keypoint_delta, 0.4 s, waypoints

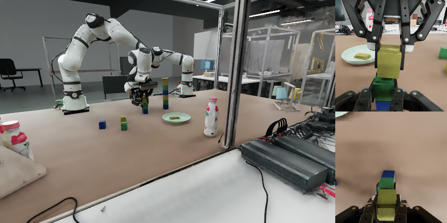R -169 282 1202, -9 95 30, -85 8 -52, 32. L -166 330 1213, 51 29 -81, -85 0 -53, 32. Camera 386, 0 29 96, 100 0 0

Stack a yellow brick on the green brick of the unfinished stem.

R502504501474502485528497518 L500503501527502517473502484
